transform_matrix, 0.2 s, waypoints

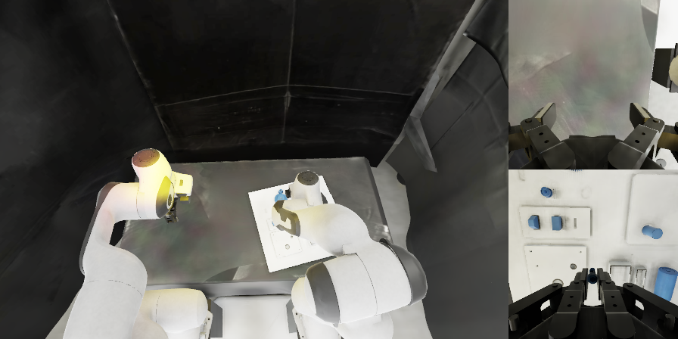R 325 -219 110, -9 -3 -100, 21 -98 1, 11. L 331 248 311, 1 2 -100, -100 3 -1, 85. Camera -85 -27 1222, 52 -1 -85, -5 -100 -2
right matrix: 0.973 0.214 -0.087 0.325 0.212 -0.977 -0.028 -0.219 -0.091 0.009 -0.996 0.110; gripper: 0.011
left matrix: -0.027 -1.000 0.011 0.331 -0.999 0.027 0.019 0.248 -0.019 -0.010 -1.000 0.311; gripper: 0.085

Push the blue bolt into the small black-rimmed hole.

right matrix: 0.979 0.195 -0.060 0.298 0.195 -0.981 -0.010 -0.191 -0.061 -0.002 -0.998 0.086; gripper: 0.000
